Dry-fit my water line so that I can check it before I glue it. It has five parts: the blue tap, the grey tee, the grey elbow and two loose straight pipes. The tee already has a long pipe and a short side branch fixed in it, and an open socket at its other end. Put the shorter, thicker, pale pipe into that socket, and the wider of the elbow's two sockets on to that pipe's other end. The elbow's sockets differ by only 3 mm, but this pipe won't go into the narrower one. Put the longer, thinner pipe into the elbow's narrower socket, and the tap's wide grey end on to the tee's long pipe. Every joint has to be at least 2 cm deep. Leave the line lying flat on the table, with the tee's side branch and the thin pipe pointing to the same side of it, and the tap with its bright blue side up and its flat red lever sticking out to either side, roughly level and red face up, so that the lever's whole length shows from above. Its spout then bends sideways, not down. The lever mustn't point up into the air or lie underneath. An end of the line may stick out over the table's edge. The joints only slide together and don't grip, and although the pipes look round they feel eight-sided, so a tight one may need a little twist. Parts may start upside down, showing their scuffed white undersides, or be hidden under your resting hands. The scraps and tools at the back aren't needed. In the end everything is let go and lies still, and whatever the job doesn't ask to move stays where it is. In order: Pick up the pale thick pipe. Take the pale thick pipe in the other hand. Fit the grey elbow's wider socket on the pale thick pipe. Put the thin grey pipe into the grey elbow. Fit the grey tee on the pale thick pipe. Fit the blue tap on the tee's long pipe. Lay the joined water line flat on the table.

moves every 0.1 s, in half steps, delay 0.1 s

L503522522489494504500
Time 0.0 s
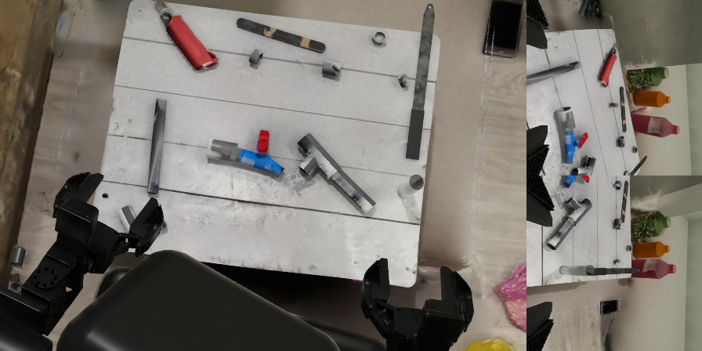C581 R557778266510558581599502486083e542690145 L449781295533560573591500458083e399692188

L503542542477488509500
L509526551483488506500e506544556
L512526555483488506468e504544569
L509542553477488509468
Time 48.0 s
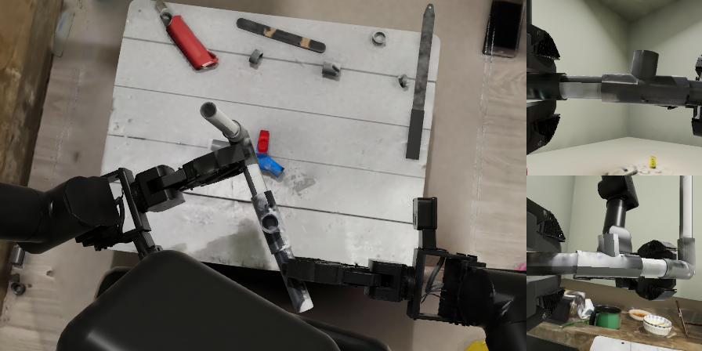C581 R506765262401503514505599511026e581702199 L496762302593484534515599505030e400694272

R498500509
R499500506
R499500504
R499498504
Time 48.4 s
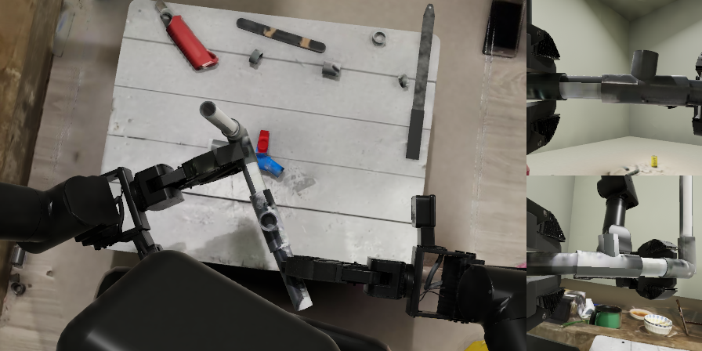C581 R506765262401504514505599511026e581702199 L495763303593485534514599505030e400694272

R499498504
R499498504
R499498504
R499498504
R501498504 L502500498500500500533
R501498504 L502500498500500500533
L502500498498500500529
L496502503498500500514
L495502505
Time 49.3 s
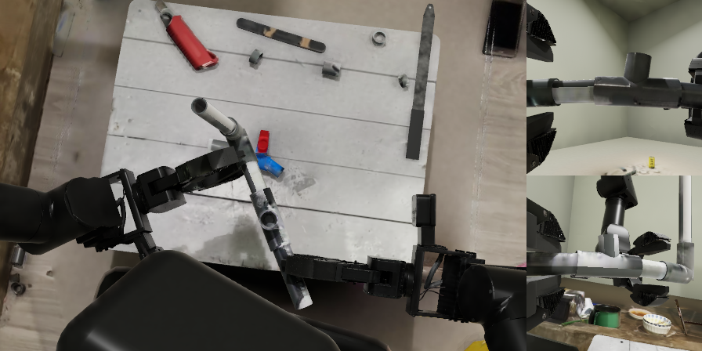C581 R506765262401504515505599511026e581702199 L497762301593484533515599504061e400694272

L494502509
L494502511
L494502509
L497502507
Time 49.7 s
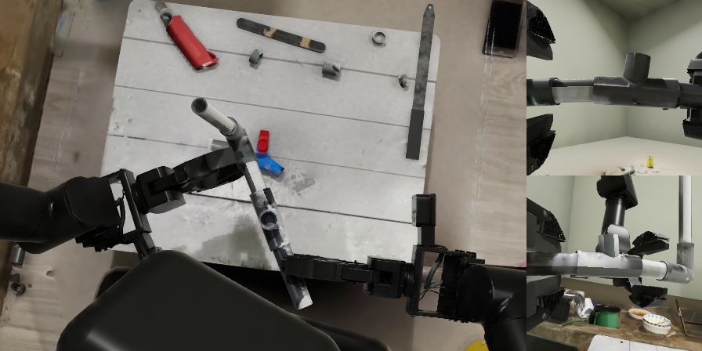C581 R506765262401504515505599512026e581702199 L496762301593485533515599504062e400694272

L482506502500496502500
L467510497
R503496505 L447528493491490514500
R508494509500502500490 L440544494483486524500
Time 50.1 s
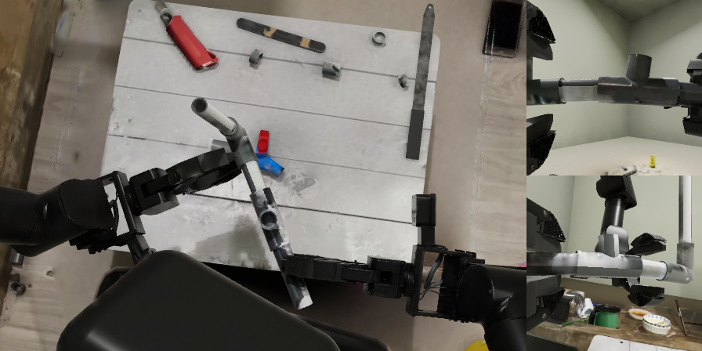C581 R506765263401504515505599512026e581702199 L492764301593487535513599504062e398693271

R533470538500516498490 L447554503474478534500
R558450561499526496490 L464560514468474542500
R557454556501522496490 L475554518463472538500
R539468539500516498490 L479552525463472536500
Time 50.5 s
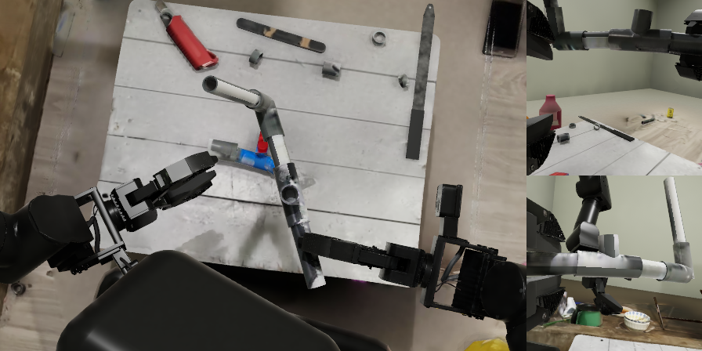C581 R515756273404505528509599511026e584700196 L482778301584525549484596479062e388687270

R515486515498508498490 L485550528460472535500
R506498501 L488548531458470535500e495492503
R501502496 L494546532458472531500e506500507
R501502496 L494550530455470530500
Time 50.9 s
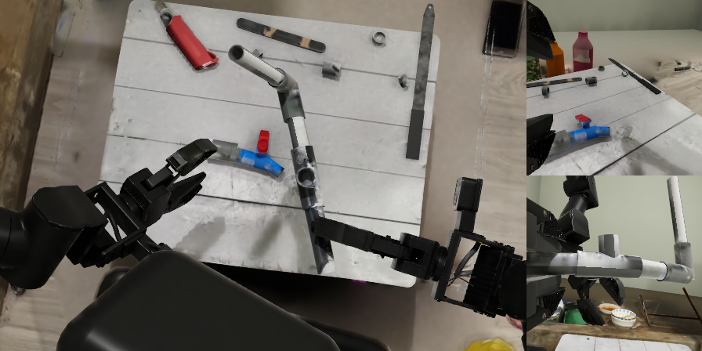C581 R517754275405506531509599510026e585699195 L479790306562561550468578446062e388685272

L498554529453472528500
L507550533454472524500
L502558538454470522500
L502562536451470521500
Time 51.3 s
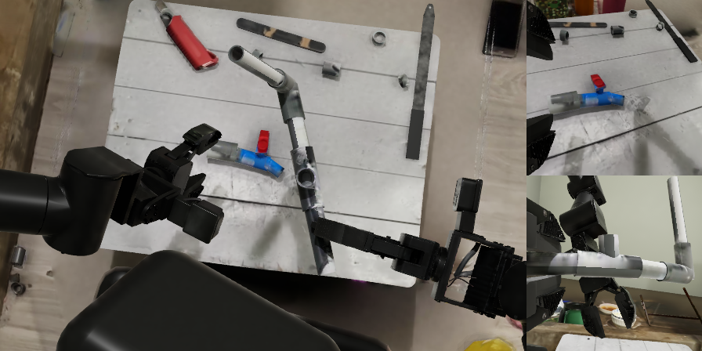C581 R517754275405506531509599510026e585699195 L479804309539586532469545416062e397688276

L500564537452472516500
L502562536456474513500
L497546525470482511500
L500528518481488506500
